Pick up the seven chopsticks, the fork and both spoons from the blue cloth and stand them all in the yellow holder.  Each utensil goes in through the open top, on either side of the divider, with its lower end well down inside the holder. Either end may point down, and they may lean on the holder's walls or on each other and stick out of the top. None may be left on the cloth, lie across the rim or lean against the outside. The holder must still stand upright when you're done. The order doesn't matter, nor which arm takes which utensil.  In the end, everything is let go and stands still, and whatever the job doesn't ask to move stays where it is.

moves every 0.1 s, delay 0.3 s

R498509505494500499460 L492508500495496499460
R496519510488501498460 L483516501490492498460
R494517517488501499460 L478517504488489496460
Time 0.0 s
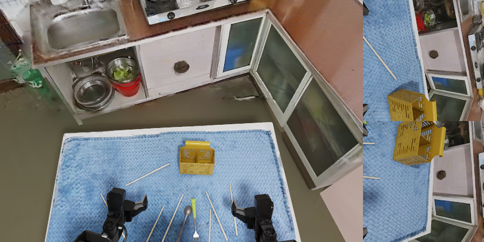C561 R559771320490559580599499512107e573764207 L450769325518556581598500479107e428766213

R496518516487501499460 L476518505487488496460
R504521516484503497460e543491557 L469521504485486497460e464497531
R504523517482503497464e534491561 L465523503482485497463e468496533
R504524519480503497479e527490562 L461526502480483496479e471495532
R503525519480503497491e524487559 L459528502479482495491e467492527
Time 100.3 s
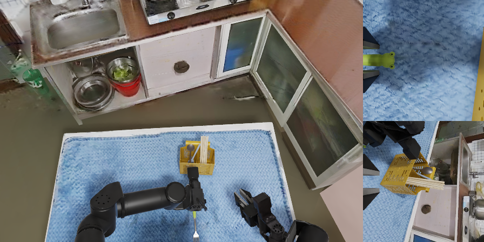C561 R550766322460550577589500546018e632698233 L510823321500600500600500506031e435738294

L500500501500500500484
L500500501500500500484
L500500500500500500484
L499489502502501500490
L499477505503501499490
L498466513510503497490
L497461519516505495490
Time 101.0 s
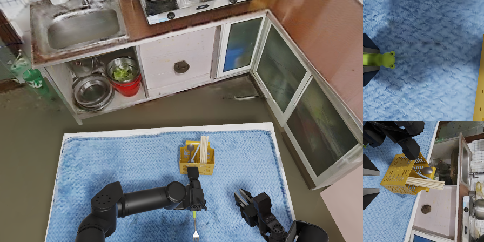C561 R550766322460550577589500546018e632698233 L510822321500600500600500505017e433737294

L496460521518506495490
L496460523518506495490e476481503
L496461525518506494490e477481502
L495462526519506495490
L494463526518506495490
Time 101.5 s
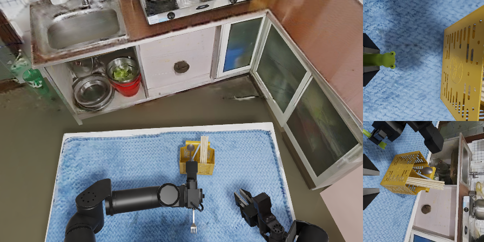C561 R550766322460550577589500546018e632698233 L509803330509596525600491496017e424732295

L495463526518506495490
L493464528518506495490
L494464528518506495490
L493464529518505495490e483496491
L494464528518505495490e484498490
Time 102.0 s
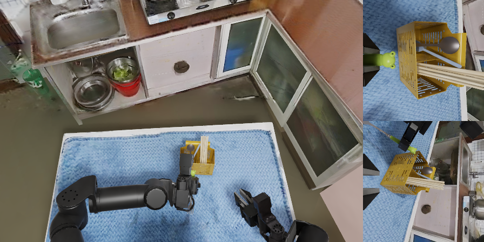C561 R550766322460550577589500546018e632698233 L508785344524581553597484480017e413725295

L494466527518506495490
L494466527518506495490
L493464529518505495490
L493464528518505495490
L492464528518505495490
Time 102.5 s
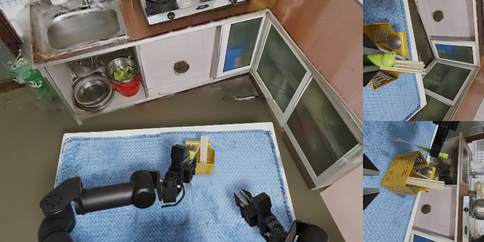C561 R550766322460550577589500546018e632698233 L506766359539556573592483463017e405721292

L492464528518505495490
L493465524517504495490e495505493
L493466520516504496490e496507494
L495482510508502497490
L496496504
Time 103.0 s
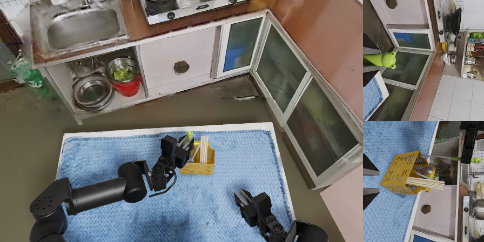C561 R550766322460550577589500546018e632698233 L505746373552525581585488449017e401720289

L499502500
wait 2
L499516498
L499530496501500500490
L501530495
L501530495
